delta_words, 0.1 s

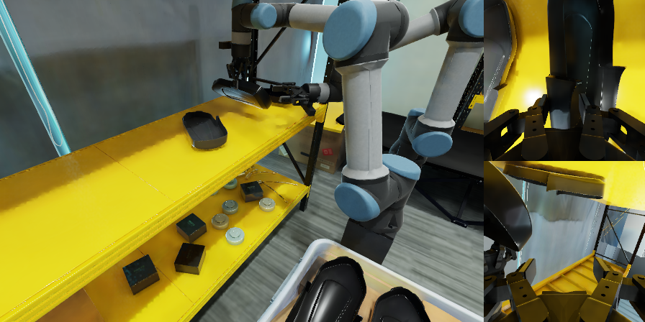R 139 307 920, -96 -7 -26, 24 19 -95, 70. L -9 306 1041, -4 100 -5, 68 6 73, 37. Camera 1231, 0 55 83, 100 0 0

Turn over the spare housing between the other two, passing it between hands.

R left 44 down 7 away 21 cw 18 tipright 3 L left 18 up 45 near 14 tipnear 12 ccw 3 tipleft 16 close 37
